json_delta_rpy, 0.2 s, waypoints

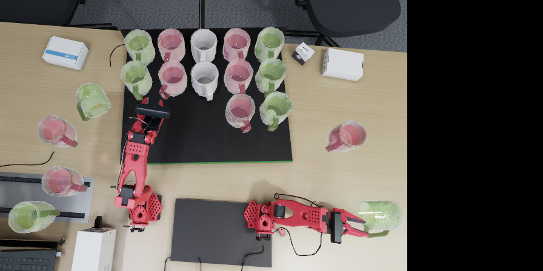R -33 -490 68, -9 -100 0, 90 -8 -43, 33. L 290 162 182, 84 -9 -53, -12 -99 -1, 35. Camera 2 0 919, 25 1 -97, 6 -100 0

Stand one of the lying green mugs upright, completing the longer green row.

{"right": {"position": {"x": -5.8, "y": 0.4, "z": -8.8}, "rotation": {"roll": 0.1, "pitch": -0.7, "yaw": -0.4}, "grip": 0.27}, "left": {"position": {"x": 0.1, "y": 1.9, "z": 1.1}, "grip": 0.31}}
